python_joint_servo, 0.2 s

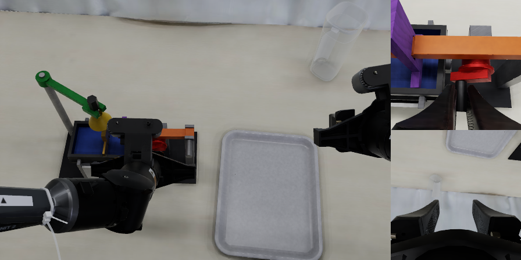R joints -5 62 -48 0 38 -1, 302 -245 256, 66 13 -74, -19 98 0, 49. L joints -59 101 -51 59 41 -107, 287 61 107, 63 3 -77, 5 -100 0, 10. Camera -15 -45 743, 50 4 -86, 8 -100 0
right.servo_j([-0.091, 1.086, -0.839, 0.007, 0.658, -0.016])
right.gripper.move(0.049)
left.servo_j([-1.030, 1.763, -0.892, 1.027, 0.710, -1.862])
left.gripper.move(0.010)

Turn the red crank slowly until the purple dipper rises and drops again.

left.servo_j([-1.039, 1.741, -0.939, 0.986, 0.761, -1.804])
left.gripper.move(0.000)
